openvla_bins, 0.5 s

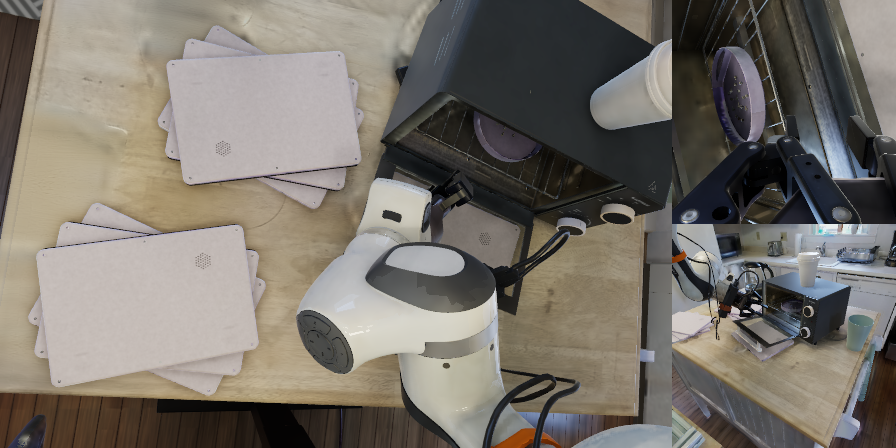R 155 -52 708, 49 -46 74, -63 40 67, 41. Camera 735, 26 -8 -96

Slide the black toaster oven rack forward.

128 128 128 128 128 128 121
